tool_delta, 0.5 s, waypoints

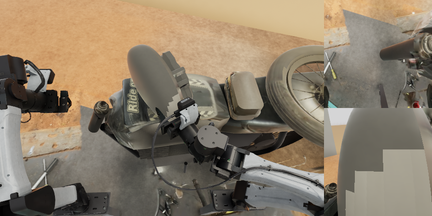R 29 527 323, -53 1 85, 85 -1 53, 76. L -354 565 352, 0 88 47, 100 -1 2, 98. Camera 632, 1 86 51, 100 -1 0

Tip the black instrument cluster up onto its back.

R498522490500500482459 L514512503490512485500
